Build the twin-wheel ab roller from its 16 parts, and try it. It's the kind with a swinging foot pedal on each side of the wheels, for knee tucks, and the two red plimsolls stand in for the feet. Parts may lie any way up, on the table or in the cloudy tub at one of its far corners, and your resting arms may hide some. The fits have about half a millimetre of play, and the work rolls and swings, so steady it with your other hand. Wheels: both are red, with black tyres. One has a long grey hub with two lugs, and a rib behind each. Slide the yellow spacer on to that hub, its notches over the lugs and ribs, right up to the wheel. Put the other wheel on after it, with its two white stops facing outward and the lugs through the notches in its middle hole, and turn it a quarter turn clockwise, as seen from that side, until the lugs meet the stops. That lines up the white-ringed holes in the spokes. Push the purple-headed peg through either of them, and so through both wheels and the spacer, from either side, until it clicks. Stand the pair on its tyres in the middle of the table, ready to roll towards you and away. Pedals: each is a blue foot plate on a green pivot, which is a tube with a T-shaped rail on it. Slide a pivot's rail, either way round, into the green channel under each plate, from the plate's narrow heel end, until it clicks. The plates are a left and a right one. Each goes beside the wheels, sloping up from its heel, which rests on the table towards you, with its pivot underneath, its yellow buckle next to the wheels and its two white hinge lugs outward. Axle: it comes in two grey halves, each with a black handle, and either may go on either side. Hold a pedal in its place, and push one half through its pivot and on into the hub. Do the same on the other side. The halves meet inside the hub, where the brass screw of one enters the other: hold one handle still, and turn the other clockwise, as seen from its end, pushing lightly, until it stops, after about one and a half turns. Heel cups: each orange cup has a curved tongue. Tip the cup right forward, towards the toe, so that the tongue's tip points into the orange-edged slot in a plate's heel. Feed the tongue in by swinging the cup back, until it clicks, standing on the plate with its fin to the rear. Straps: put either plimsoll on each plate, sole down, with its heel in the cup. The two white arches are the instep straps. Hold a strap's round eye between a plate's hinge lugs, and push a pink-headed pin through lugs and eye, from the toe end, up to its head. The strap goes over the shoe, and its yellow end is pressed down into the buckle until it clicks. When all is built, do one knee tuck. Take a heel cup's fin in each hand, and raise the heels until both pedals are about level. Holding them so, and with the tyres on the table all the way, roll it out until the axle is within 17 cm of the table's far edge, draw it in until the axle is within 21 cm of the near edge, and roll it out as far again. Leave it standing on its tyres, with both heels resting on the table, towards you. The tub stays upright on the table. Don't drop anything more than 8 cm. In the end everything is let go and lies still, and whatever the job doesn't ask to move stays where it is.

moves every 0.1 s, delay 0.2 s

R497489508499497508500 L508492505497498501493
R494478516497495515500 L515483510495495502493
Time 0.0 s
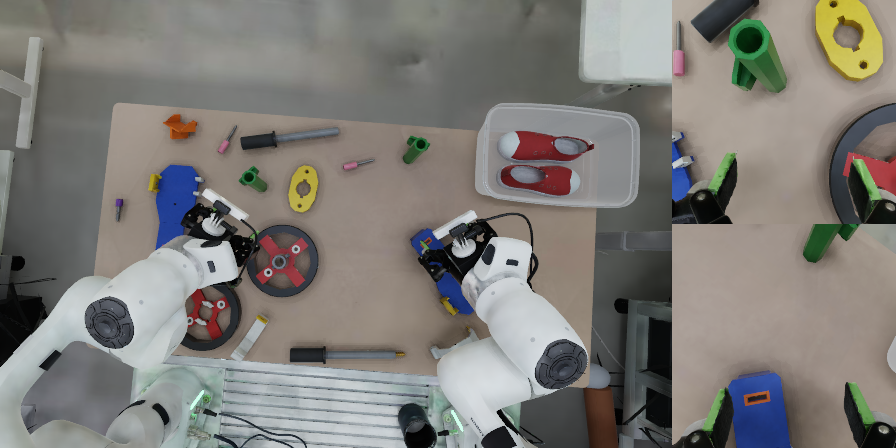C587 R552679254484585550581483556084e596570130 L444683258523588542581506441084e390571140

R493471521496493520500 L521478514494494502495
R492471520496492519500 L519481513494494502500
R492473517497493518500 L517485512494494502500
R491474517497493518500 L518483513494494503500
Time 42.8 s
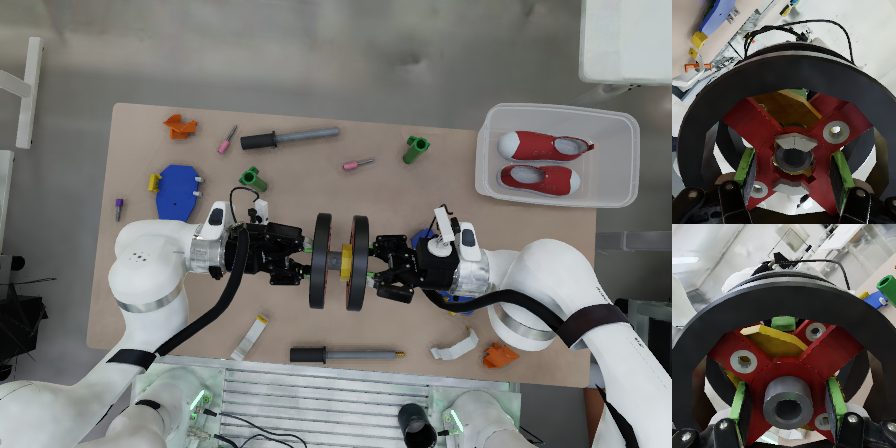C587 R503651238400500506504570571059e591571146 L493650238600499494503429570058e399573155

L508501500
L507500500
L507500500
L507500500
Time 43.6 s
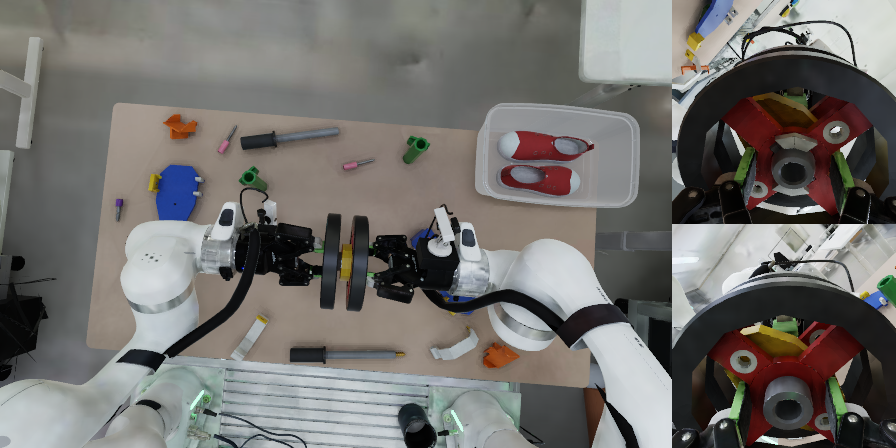C587 R503651238400500506504570571059e591571146 L498650238600499495503429570058e400573156

hold
hold
hold
hold
hold
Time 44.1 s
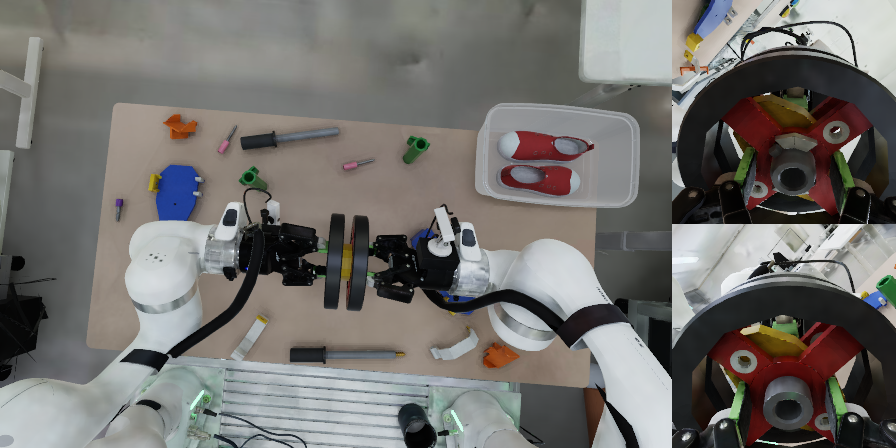C587 R503651238400500506504570571059e591571146 L499650238600499495503429570058e400573156

hold
L501499500508500500490
L501499500516500499490
L500499500518500499490
L499500499519500499490
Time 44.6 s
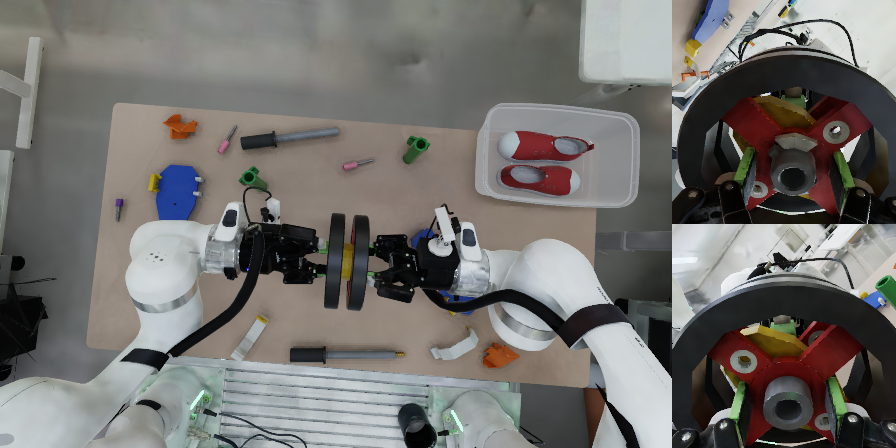C587 R503651238400500506504570571059e591571146 L499650238600499494503421561058e400573156

L499500500533500498490
L500500500546499497490
L500500499549499496490
L500500499550499496490
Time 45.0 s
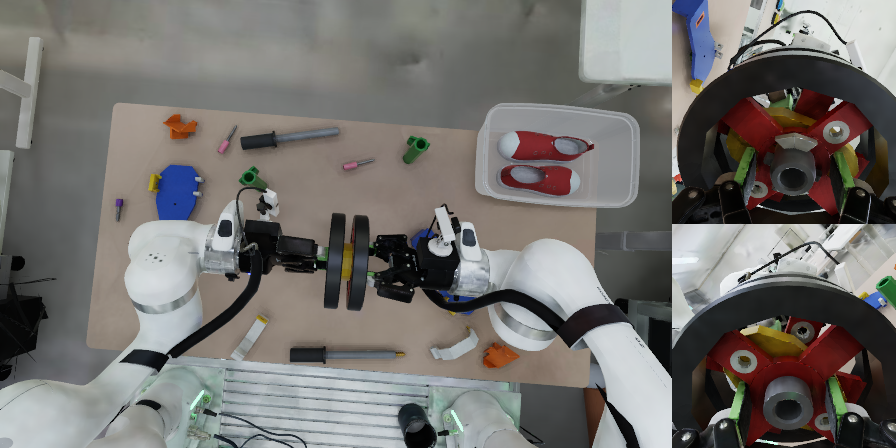C587 R503650238400500506504570571059e591571146 L499650238600500494501401515058e400573156

L500500500550500496490
L500500500550500496490
L500500500532499497490
L500500499514499498490
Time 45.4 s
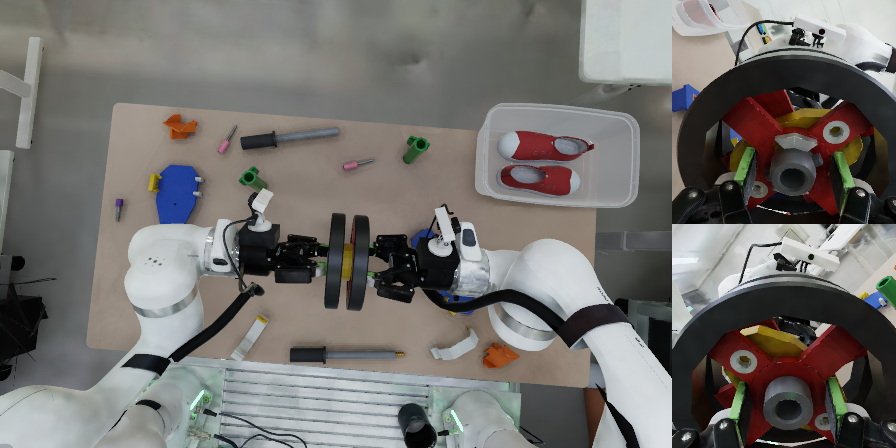C587 R503650238400500506504570571059e591571146 L499650238600500493496419442058e400573154

L500500500509500499490
L500499500509500500490
L500499500505500500490
hold
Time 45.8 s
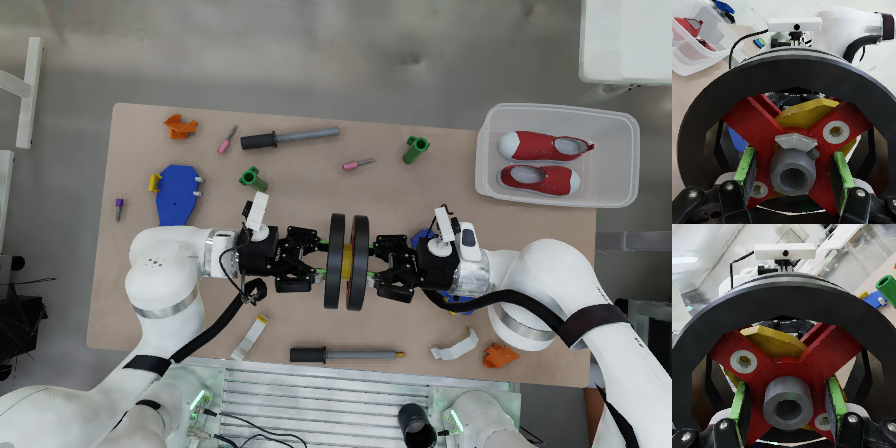C587 R503651238400500506504570571059e591571146 L499650238600499494495431428058e400573154

hold
hold
L500500500501500500514
L500500500501500500512
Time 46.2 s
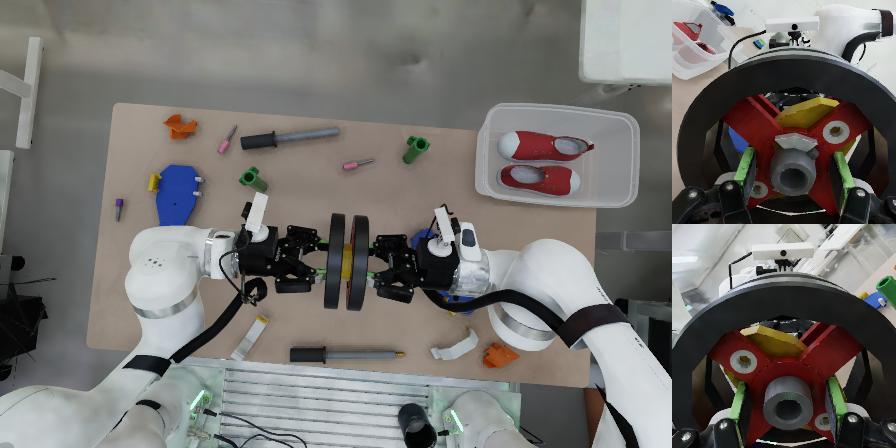C587 R503651238400500506504570572059e591571146 L499650238600499494495431428058e400573154

L500500500501500500512
L499500501500499501506
R502499502 L498502501
R502499502
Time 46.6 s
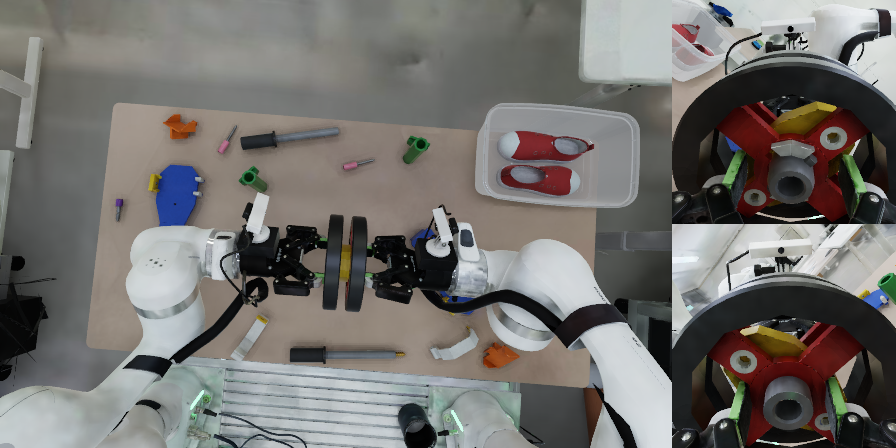C587 R502651237400500506504570571059e591571146 L499650238600499494495432427070e400573154

R502499501
hold
hold
hold
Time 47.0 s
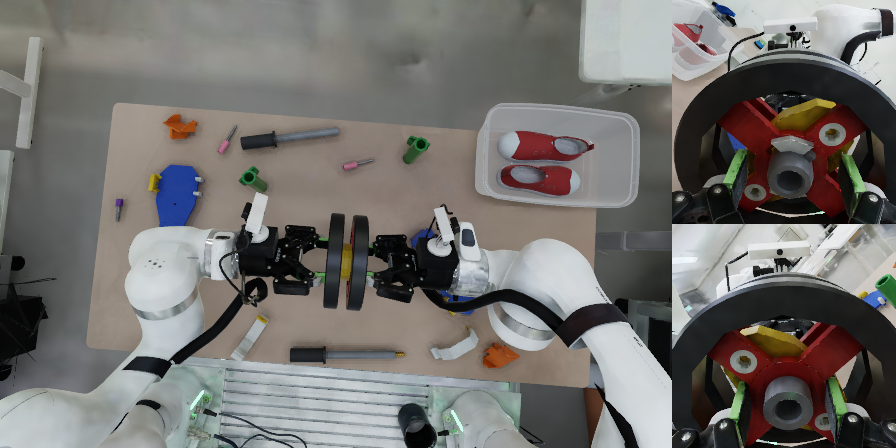C587 R503651238400500506504570571059e591571146 L499650238600500494496432427070e401573154

hold
L493500501
L485500502499500500500
L477500501499501500465
L477500500499501500465
L486500500500501500467
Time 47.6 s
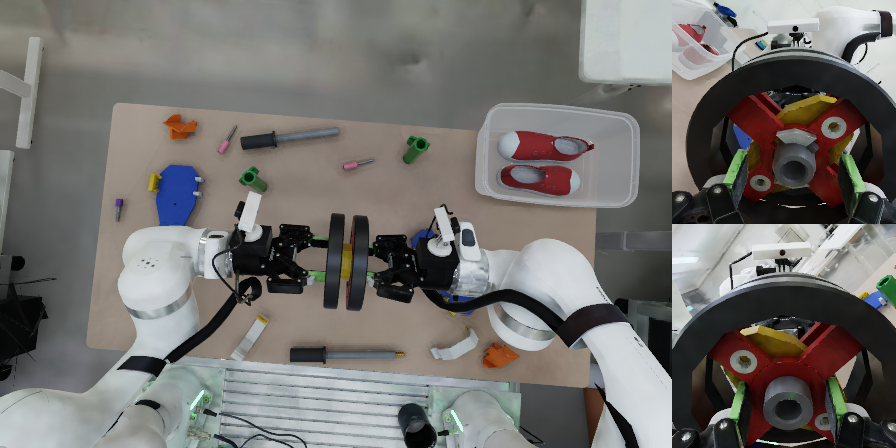C587 R503651238400500506504570571059e591571146 L494650239600500494496431428067e400573153

L489500500500501500477
L488500500500500500486
L485500501500500500495
L489500499
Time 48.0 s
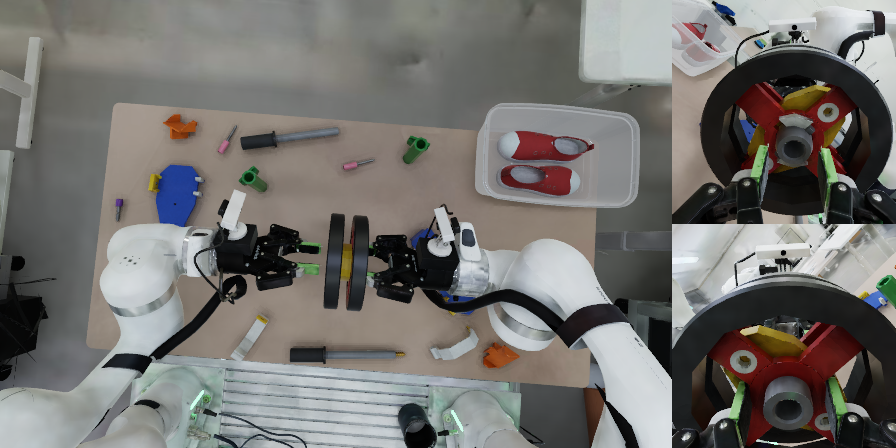C587 R503651238400500506504570571059e591571146 L488650239600499494495431428034e399572152

L493500500
L492500500
L492500499
L492500499
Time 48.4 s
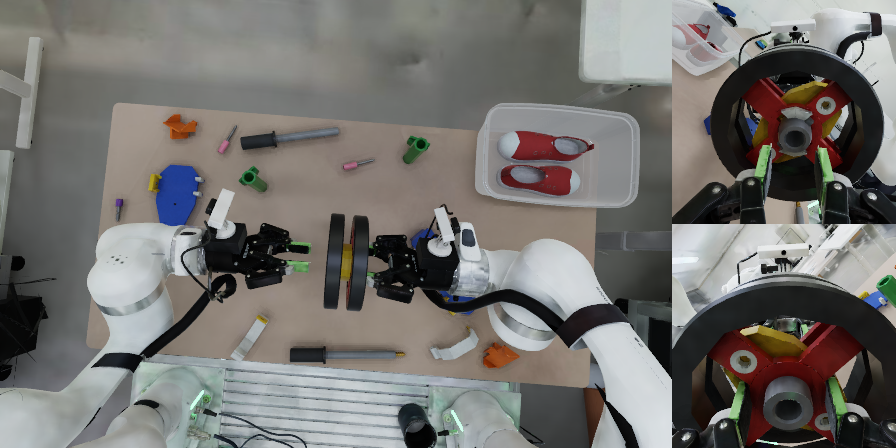C587 R503651238400500506504570571059e591571146 L484651239600499494495431428034e399572152

L493500500
L496500500
hold
hold
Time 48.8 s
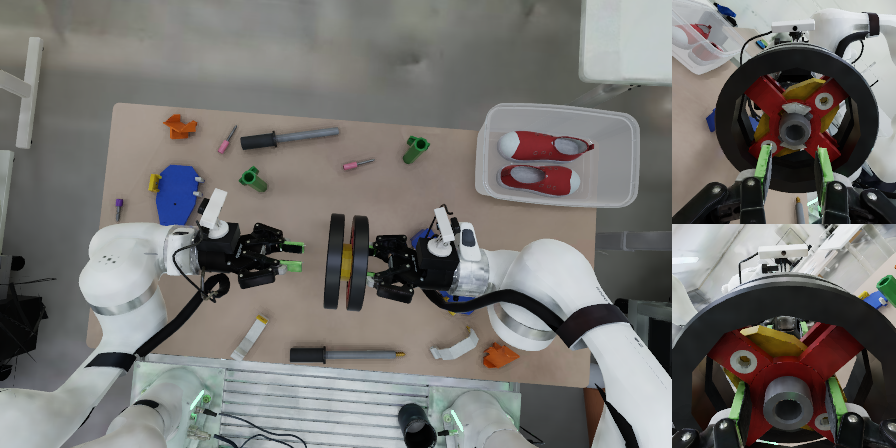C587 R503651238400500506504570571059e591571146 L481650239600499494495431427034e399572152

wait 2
Le500500500
L499500499498502501500e499500502
L499500499497504502500e497501506
L497499501496506503500e495501510
L496502501495508505500e494502515
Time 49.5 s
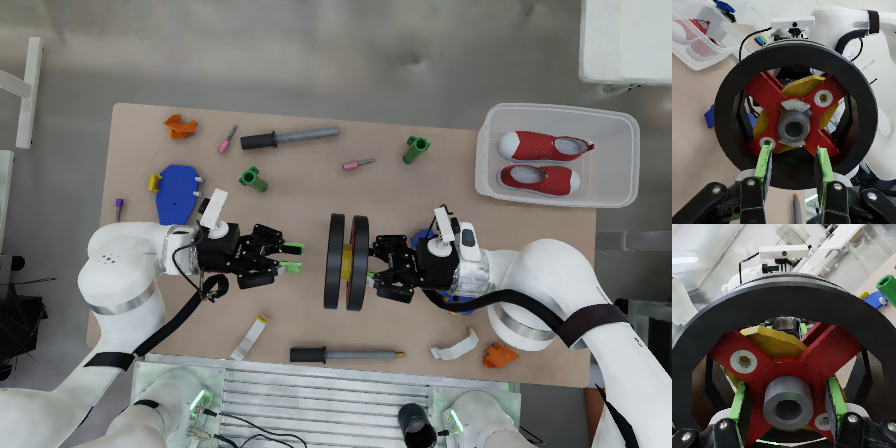C587 R503651238400500506504570571059e591571146 L481650239600501491495430429034e398572153

L493504502494510506500e493503518
L490506503493510508500e492503520
L486509504492511510500e492504522
L482512505492511512500e492505522
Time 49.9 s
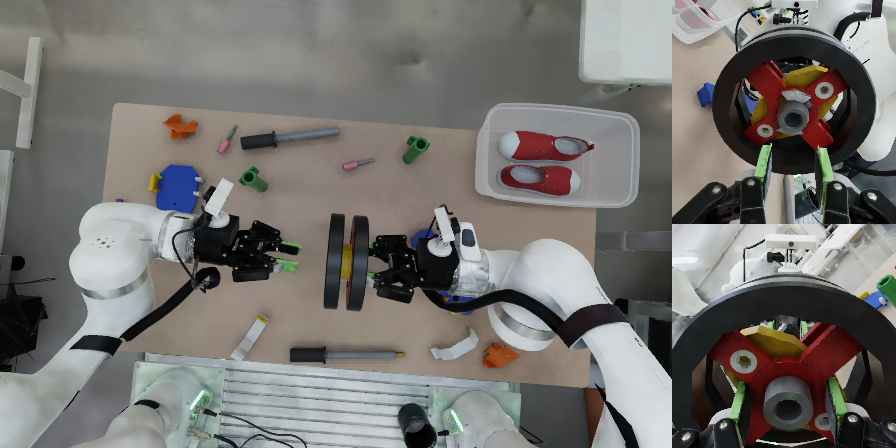C587 R503651238400500506504570571059e591571146 L479652239597508479493423436034e396573158

L478515507491511514500e492506524
L472520510491510517500e491507525
L466523512491509519500e491509526
L460526515491508521500e492510526
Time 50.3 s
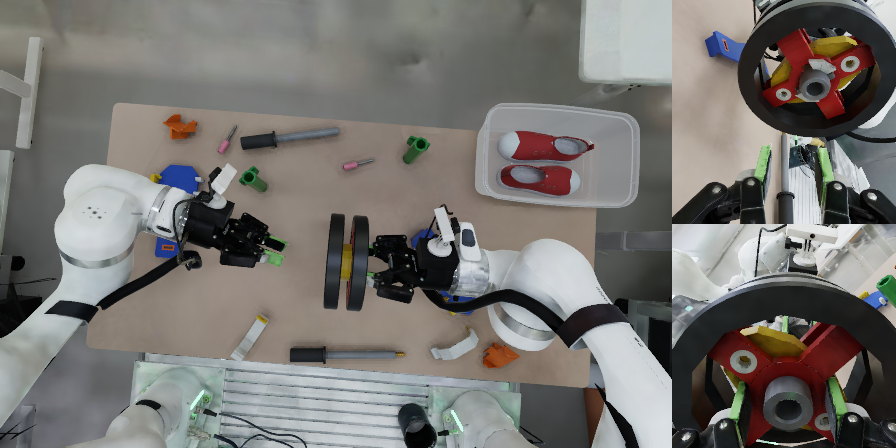C587 R503651238400500506504570571059e591571146 L469659241589525462501415448034e392575167

L455529516491507523500e493511527
L450531519491506525500e494513528
L445532521492504527500e494513527
L440532522493502529500e495514526
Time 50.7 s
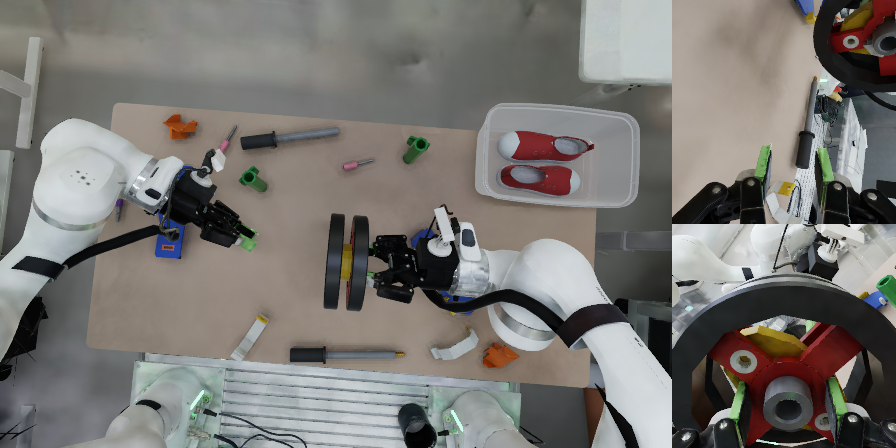C587 R503651238400500506504570571059e591571146 L450671247573547450527413459034e389579177

L437530523494501529500e496515525
L434528523494500530500e497516525
L432526525495499530500e497517525
L433522524496498529500e498517523
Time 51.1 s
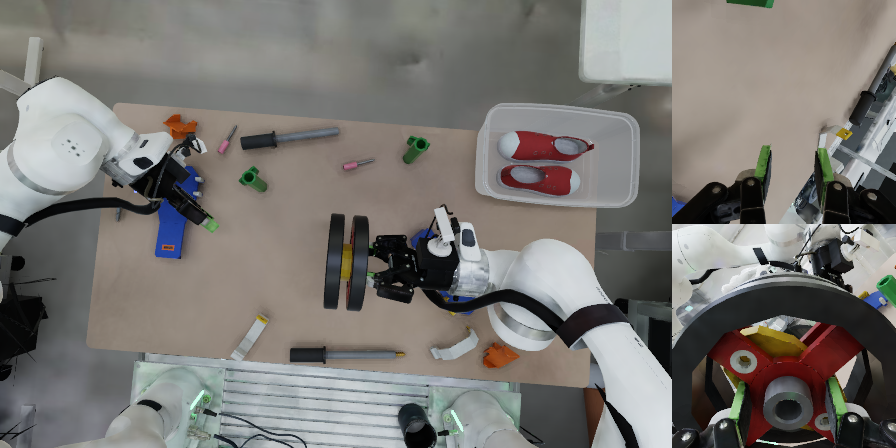C587 R503651238400500506504570571059e591571146 L422684256547568443562429467034e387585186

L434517523497497528500e499516520
L437513522499496527500e500515518
L442510521500496526500e500514516
L447506518500497524500e500513515
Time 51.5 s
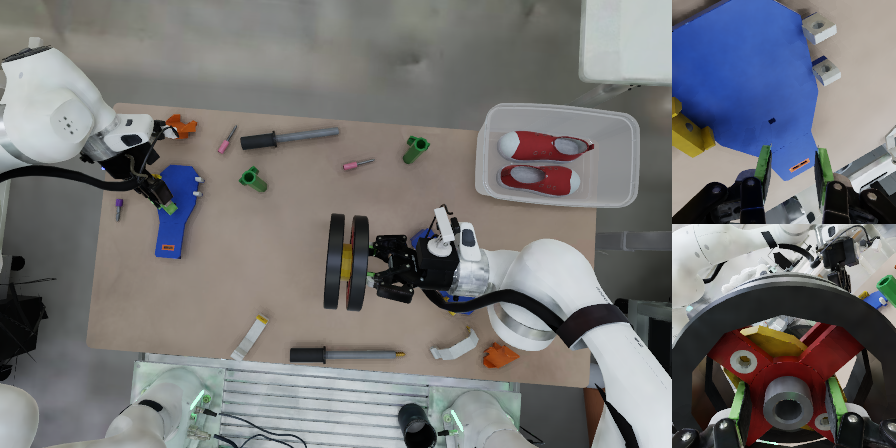C587 R503651238400500506504570571059e591571146 L393692265518579442588460474034e386591194

L453503516500497521500e500513514
L460501514500497517500e501512512
L468500511500498514500e501510509
L478499508500499510500e501507507
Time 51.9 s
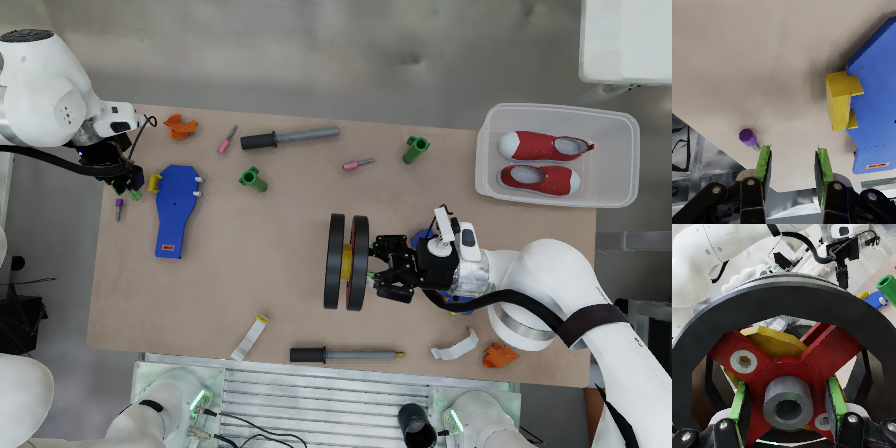C587 R503651238400500506504570571059e591571146 L372693271496582442597490478034e386595199

L489500505500499506500e500505504
L496500502e500502502
L499501501
hold
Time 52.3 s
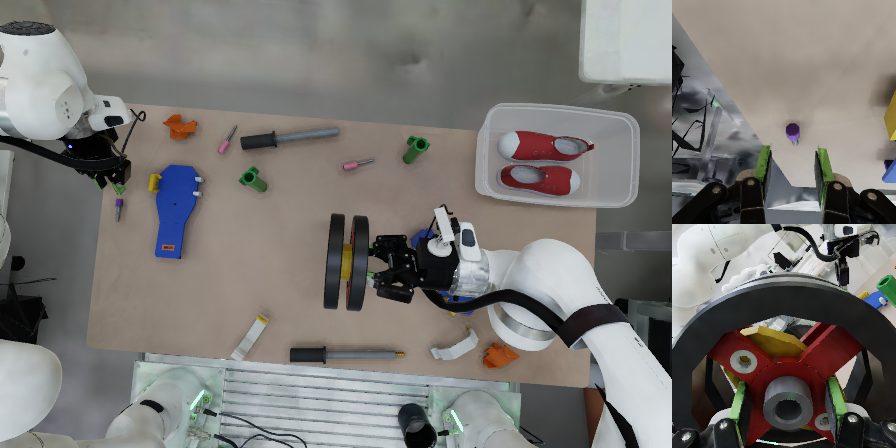C587 R503651238400500506504570571059e591571146 L366692273488581442598500480034e386597201

hold
hold
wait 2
L498507495500496500500
L496514489501492500500
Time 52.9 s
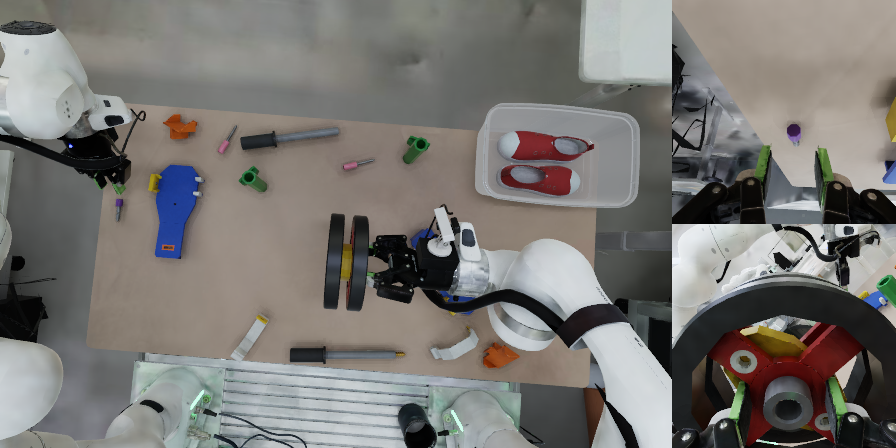C587 R503651238400500506504570571059e591571146 L366693274488581442598500480034e385598201

L496517487501493499500
L498513489501497499500
L501509492
L501511492
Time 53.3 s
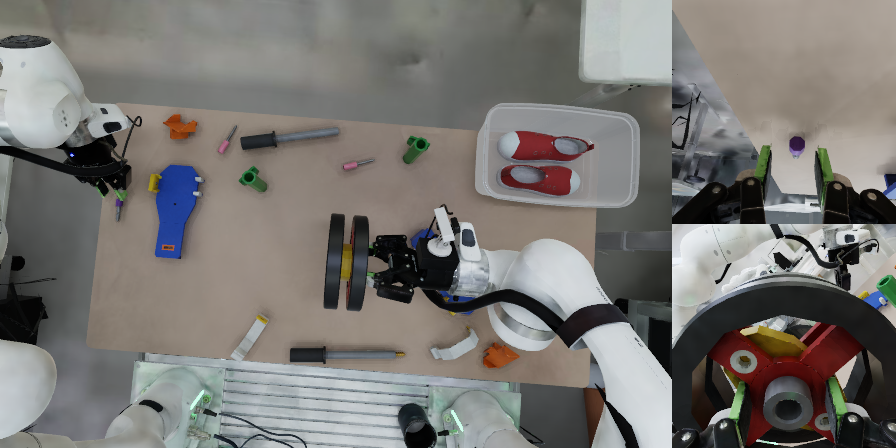C587 R503651238400500506504570571059e591571146 L365698269493581442599500488034e384597200

L499507495500499500466
L500502498501499500466
L500498500501500500469
L501499499500500500478
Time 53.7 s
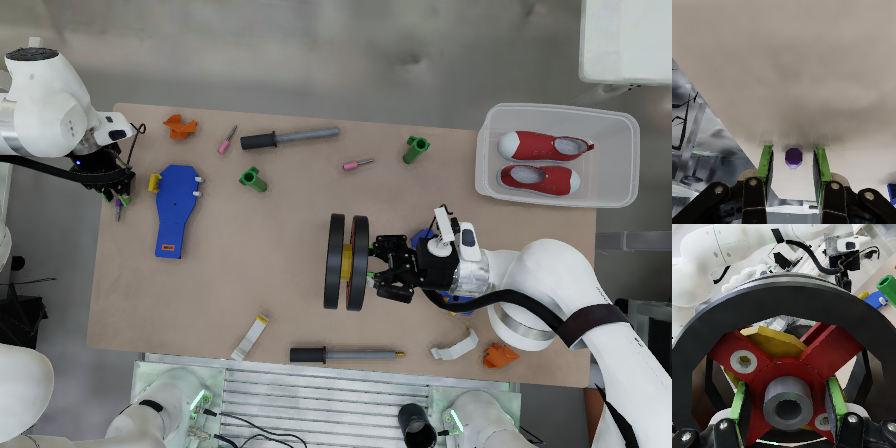C587 R503651238400500506504570571059e591571146 L365701268493581442599500489022e384596199

L500501499500500500487
L500501499500500500487
L500501500500500500487
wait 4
L500487500
L500474500
L500454499
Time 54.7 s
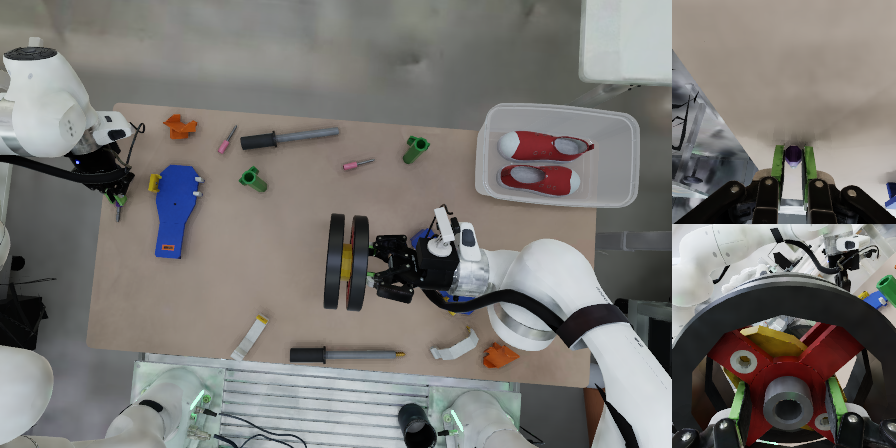C587 R503651238400500506504570571059e591571146 L365700268493581442599500489013e384595198

L500446499
L500468499
L500492500
L500506500
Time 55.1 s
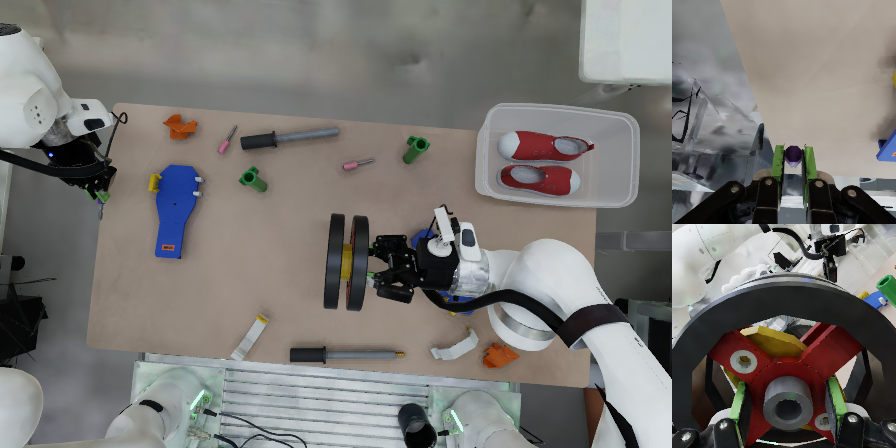C587 R503651238400500506504570571059e591571146 L365682267493581442599500489013e385592195

hold
L500495500
L500496499
hold
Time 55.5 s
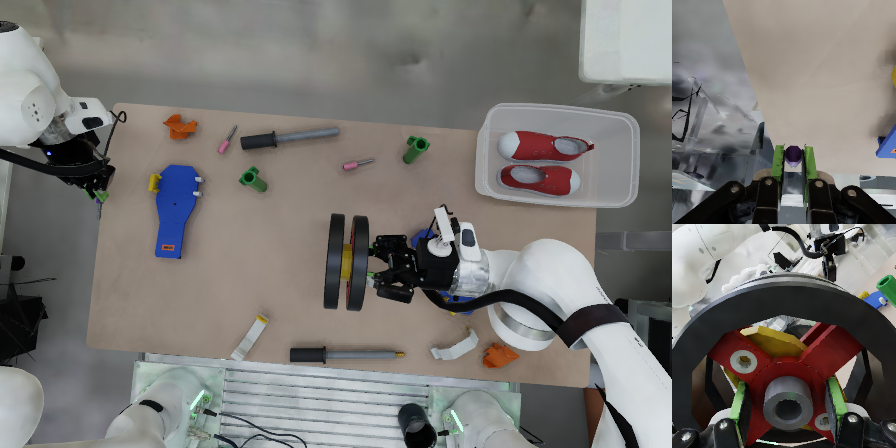C587 R503651238400500506504570571059e591571146 L365684268493581442599500489013e385592195

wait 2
L503500500e500499499
L511500501502498500490e502497497
L523500502504495500490e505494493
L534498502506492500490e507490489
L543497501507490499490e509487485
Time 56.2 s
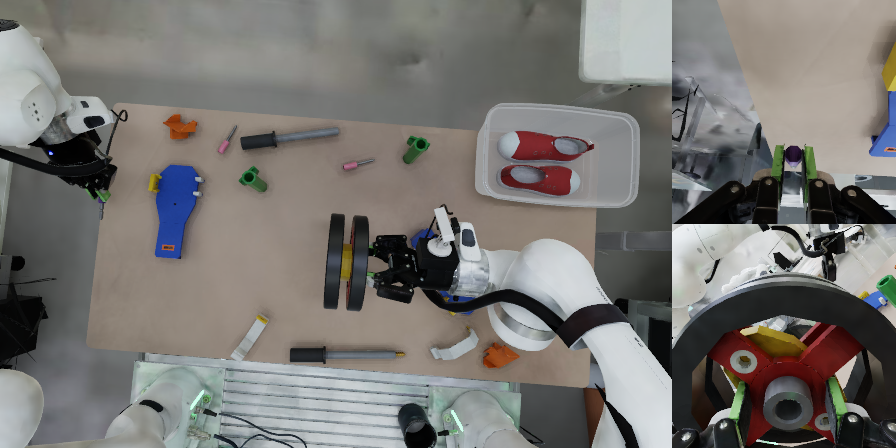C587 R503651238400500506504570571059e591571146 L370684268495582444600500492013e386591193

L551497501508488499490e510486482
L559496498509485499490e511484478
L565494496509483498490e511483475
L568491492508480497490e510483472
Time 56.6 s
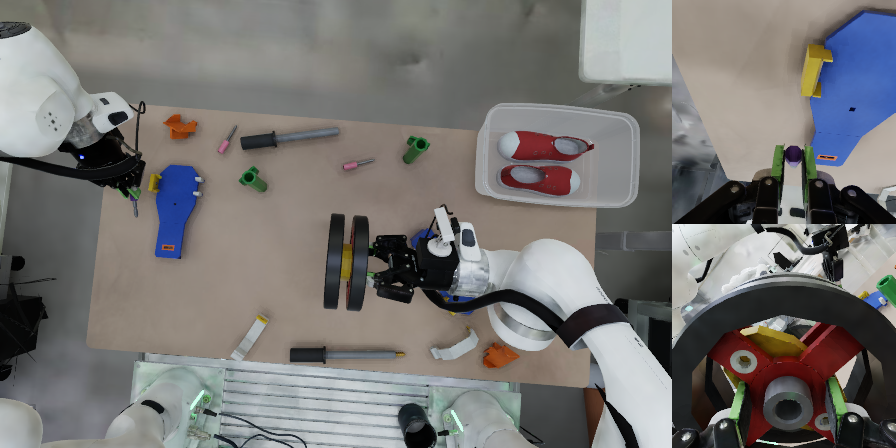C587 R503651238400500506504570571059e591571146 L391682269505588453599500511013e390586187

L569490489506478496490e508484471
L570489487505477496490e507485470
L570487484504475495490e506486468
L568485480502474494490e504486465
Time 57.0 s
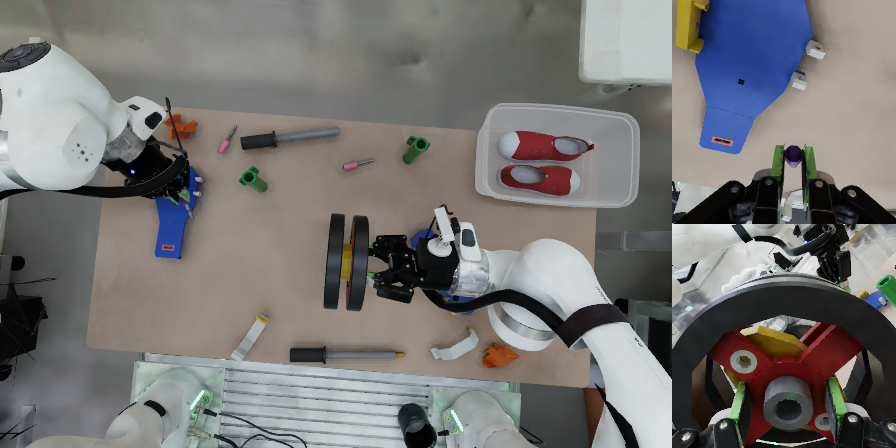C587 R503651238400500506504570571059e591571146 L421677266523591467591493542013e394579175

L563484477500474494490e501488465
L558484476498474494490e499490466
L553485475496474493490e497491467
L546486474495474493490e495493467
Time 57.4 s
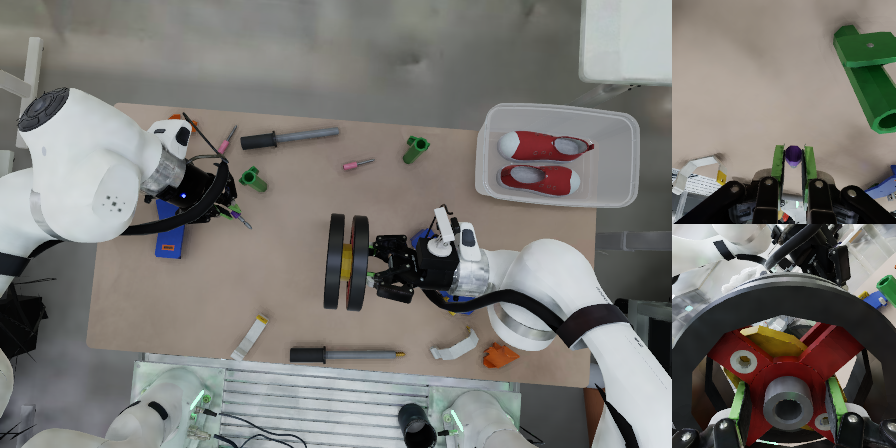C587 R503651238400500506504570571059e591571146 L450670258541589479566486573013e395574162

L540487475494476494490e494494469
L535487475494478494490e493496471
L529490478493479494490e492497475
L521492480493481495490e491498478
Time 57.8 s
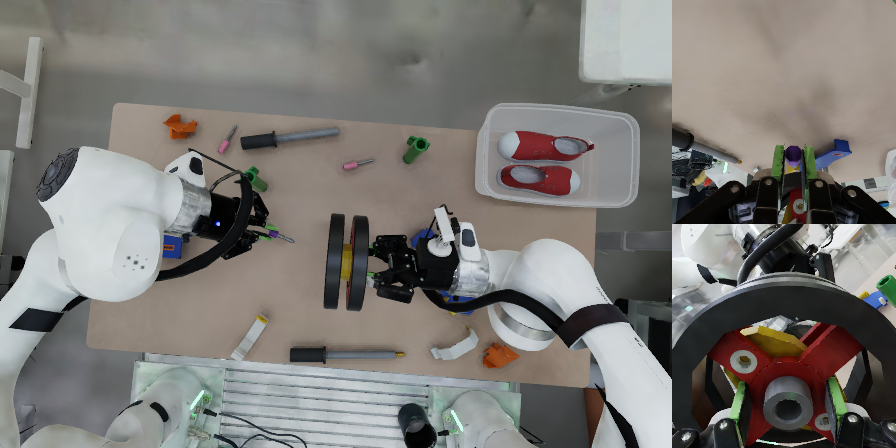C587 R503651238400500506504570571059e591571146 L468664248556582489534489593013e394572150

L517494483493485496490e492499482
L512494487495488497490e494500486
L508497490496491498490e495500489
L505498493498495499490e497500492
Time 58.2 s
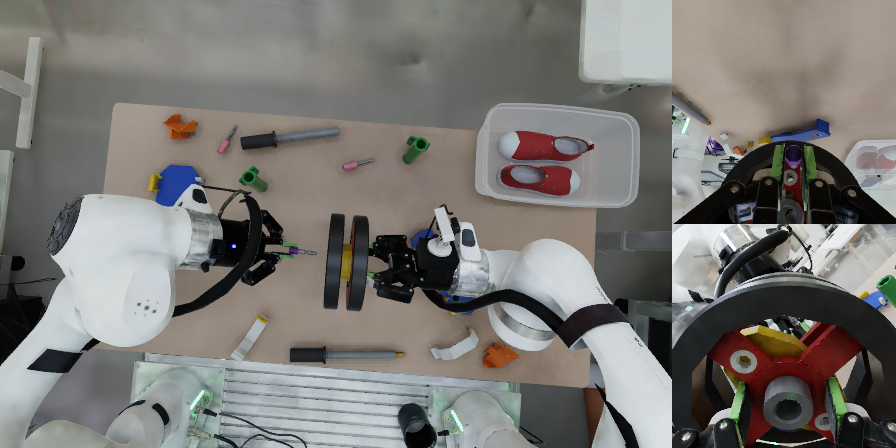C587 R503651238400500506504570571059e591571146 L476661241563578495511498599013e391571142

L502499498e499500497
hold
hold
hold
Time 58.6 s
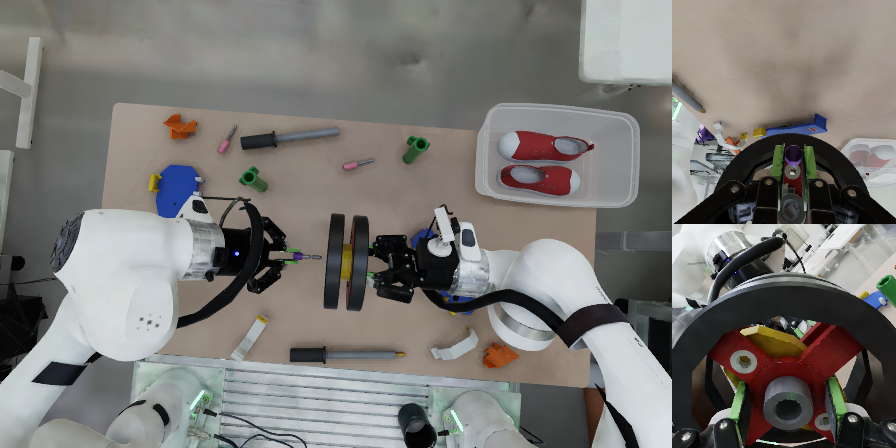C587 R503651238400500506504570571059e591571146 L477660239564577496506500600013e390571140

hold
L503500500
L506500499
L507501499
L507501500
L508501500
L508500500
L507500500
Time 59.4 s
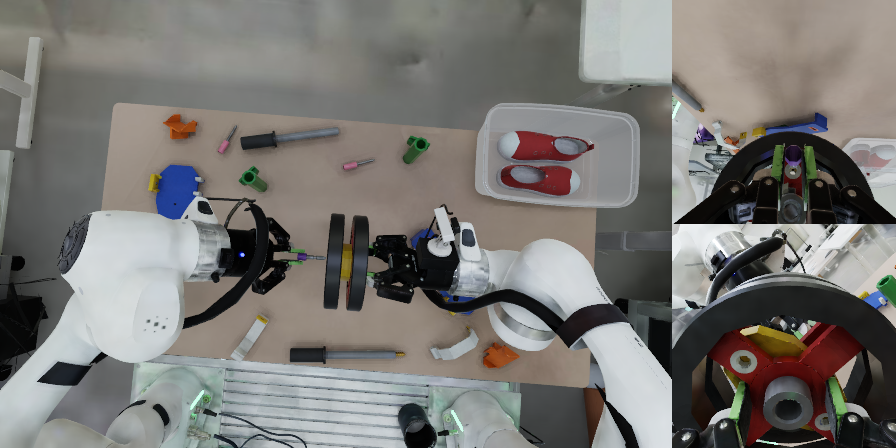C587 R503651238400500506504570571059e591571146 L480660239564577496506500600013e391571141

L507500500
L507500500
L508501500
L507501500
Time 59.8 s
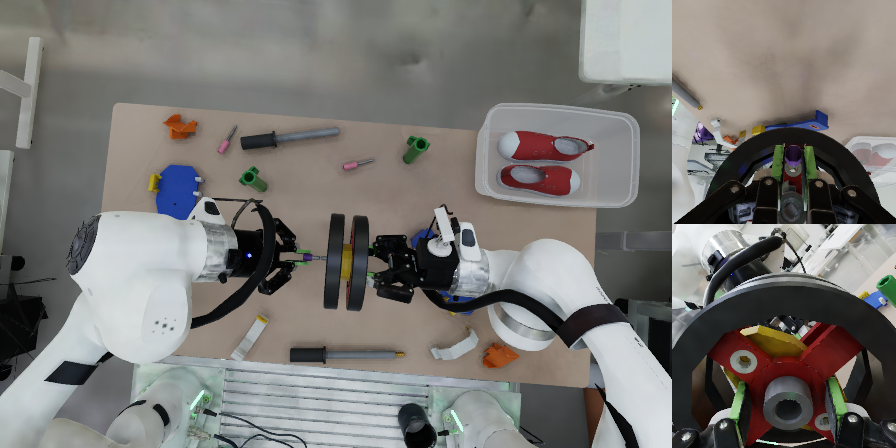C587 R503651238400500506504570571059e591571146 L483660239564577496506499600013e391571142

L507500500
L508500500
L508500500
L508500500
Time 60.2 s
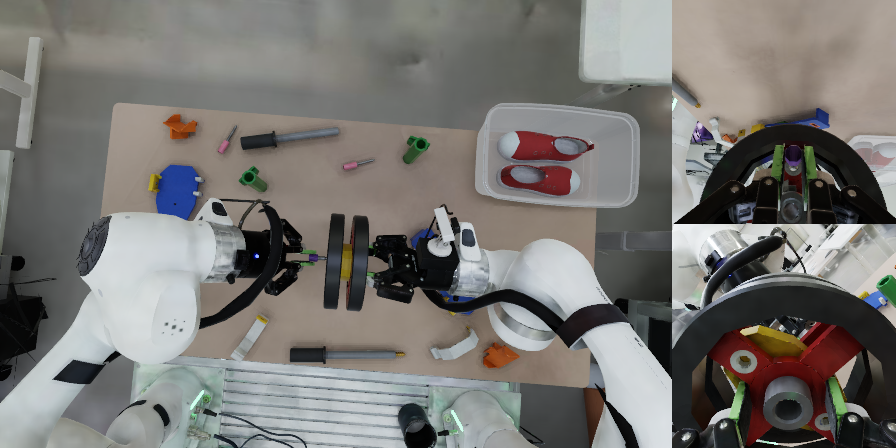C587 R503651238400500506504570571059e591571146 L485660239564577496506500600013e392571142

L507500500
L507500500
L507501500
L508501500
